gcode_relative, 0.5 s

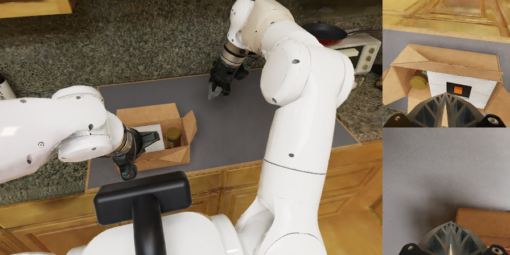R 535 -222 233, 15 28 -95, -99 2 -15, 0. L 328 23 246, 52 -17 -84, -1 98 -21, 0. Camera -118 -31 735, 71 -14 -69, -19 -98 0

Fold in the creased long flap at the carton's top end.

T2 G91 G1 X-2.0 Y2.0 Z-66.7 A-0.1 B-0.1 C0.0 S0.0
